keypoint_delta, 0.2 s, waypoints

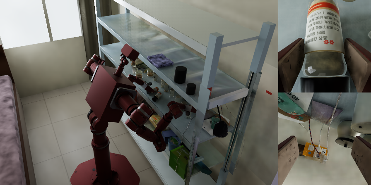R 401 1120 1418, 67 54 51, -71 26 65, 58. L 114 1218 1818, 62 70 35, 49 0 -87, 39. Base. Camera 1245, 0 56 83, 100 0 0

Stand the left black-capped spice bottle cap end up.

R500500500503499497497501503 L500500500494500510506500489 B500500500
